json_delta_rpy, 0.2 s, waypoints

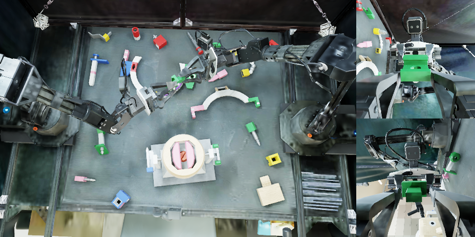R 106 -4 207, -39 92 1, -2 0 -100, 41. L 71 18 210, 61 -79 -1, 0 -1 100, 40. Camera -254 -10 1008, 27 1 -96, 4 -100 0

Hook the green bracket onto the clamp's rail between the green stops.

{"right": {"position": {"x": -0.5, "y": -0.2, "z": 1.7}, "rotation": {"roll": -0.1, "pitch": -0.3, "yaw": -0.4}, "grip": 0.00}, "left": {"position": {"x": 0.3, "y": -0.1, "z": 0.1}, "rotation": {"roll": 0.0, "pitch": 0.0, "yaw": -0.2}, "grip": 0.00}}
